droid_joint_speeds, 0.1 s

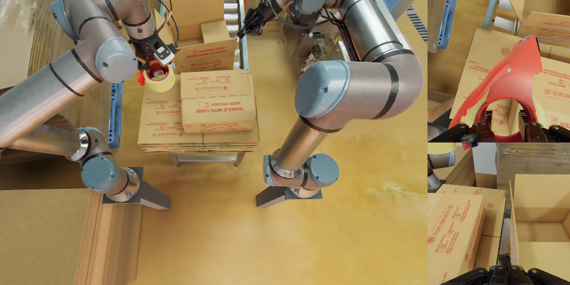R joints 86 -81 89 -89 -48 75, 540 -128 1169, -8 67 -74, 99 14 2, 1. L joints 33 -109 98 -81 -88 -251, 310 176 1232, 3 -1 -100, 25 -97 2, 36. Camera -182 -2 1822, 36 -1 -93, -2 -100 0

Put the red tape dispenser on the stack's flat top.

[0.00, 0.00, 0.00, 0.00, 0.00, 0.00, 1.00, -0.11, -0.28, 0.29, 0.00, -0.02, -0.26, 0.27]
